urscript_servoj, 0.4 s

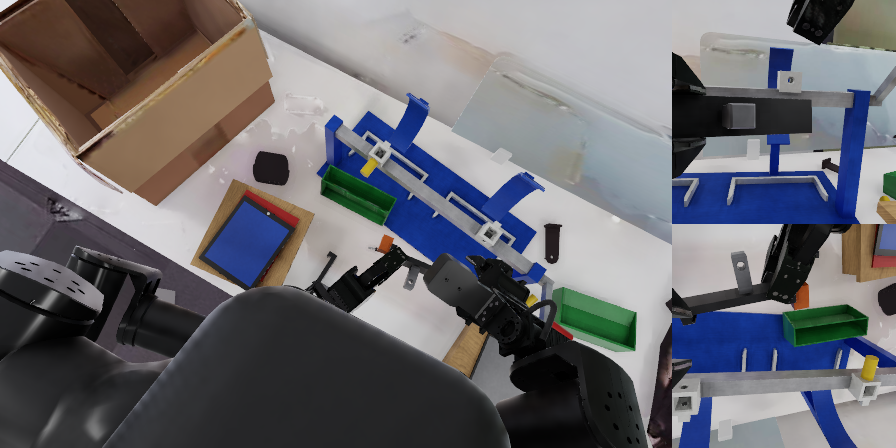R joints -21 -58 57 -156 4 81 34, 311 -137 277, 37 29 -88, 93 -15 34, 32. L joints 2 30 -82 -110 -65 56 12, 291 -32 194, 89 -41 -20, -21 1 -98, 32. Camera 159 20 966, 17 9 -98, 47 -88 0
servoj([-0.3582, -1.0136, 0.9894, -2.7183, 0.0714, 1.4204, 0.5994]) # right
rq_move(180) # right
servoj([0.0371, 0.5286, -1.4237, -1.9216, -1.1297, 0.9690, 0.2181]) # left
rq_move(179) # left

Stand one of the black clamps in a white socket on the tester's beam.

servoj([-0.6853, -0.9529, 1.2866, -2.6697, 0.1155, 1.4586, 0.7076]) # right
servoj([-0.0150, 0.5142, -1.4247, -1.7674, -1.2076, 0.9276, 0.4241]) # left
rq_move(255) # left
